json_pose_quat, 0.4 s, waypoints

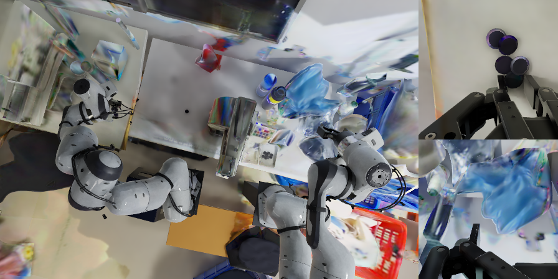R 351 -313 359, 49 0 -87, 0 100 0, 88. L 336 687 13, 0 0 -100, 0 100 0, 26. Camera 145 144 1326, 8 1 -100, 18 -98 0
{"right": {"position": [0.351, -0.313, 0.359], "rotation": [0.254, 0.000, 0.967, 0.002], "gripper": 0.088}, "left": {"position": [0.336, 0.687, 0.013], "rotation": [0.002, 0.001, -1.000, 0.000], "gripper": 0.026}}

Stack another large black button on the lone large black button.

{"left": {"position": [0.336, 0.685, 0.019], "rotation": [0.001, 0.001, -1.000, 0.003], "gripper": 0.000}}
